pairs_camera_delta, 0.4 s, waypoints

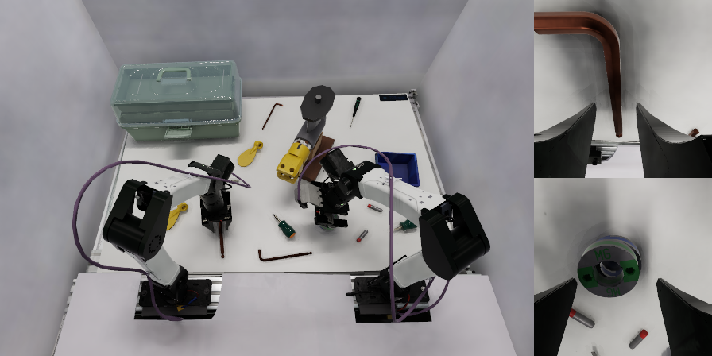R 191 109 961, -33 47 82, -3 -87 49, 81. L -149 154 987, 2 52 85, 99 -13 5, 41. Camera 946, -2 -50 -87

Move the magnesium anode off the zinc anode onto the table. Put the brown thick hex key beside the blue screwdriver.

R: position x=+1 y=+13 z=+9 rotation rx=-0.6 ry=+0.6 rz=+0.3 grip=+1 | L: position x=+0 y=+2 z=+6 rotation rx=+0.1 ry=+0.0 rz=-0.4 grip=-1
